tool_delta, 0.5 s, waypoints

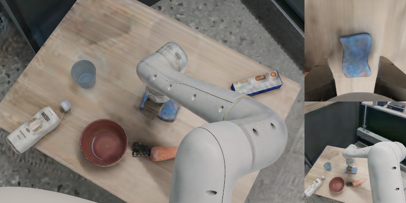R 20 1290 450, -1 100 1, 48 0 88, 86. Camera 1332, 0 94 33, 100 0 0

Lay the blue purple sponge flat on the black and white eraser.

R497498524501499500428
